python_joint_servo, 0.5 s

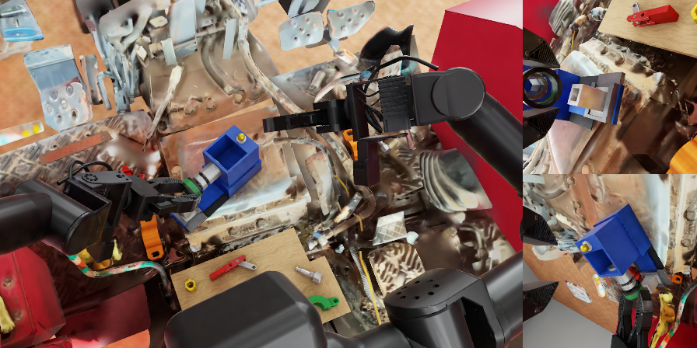R joints -36 -75 20 -109 43 -53 25, 474 -215 330, 51 62 -59, -21 76 61, 42. L joints 54 159 26 -103 -62 3 21, 462 -17 191, 11 -72 -69, 89 38 -26, 47. Camera 7 4 1167, 41 -16 -90, -38 -93 0
right.servo_j([-0.622, -1.306, 0.350, -1.895, 0.754, -0.921, 0.441])
right.gripper.move(0.042)
left.servo_j([0.947, 2.781, 0.460, -1.801, -1.079, 0.054, 0.367])
left.gripper.move(0.047)

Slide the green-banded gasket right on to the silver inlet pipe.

left.servo_j([0.952, 2.800, 0.475, -1.786, -1.060, 0.045, 0.365])
left.gripper.move(0.003)
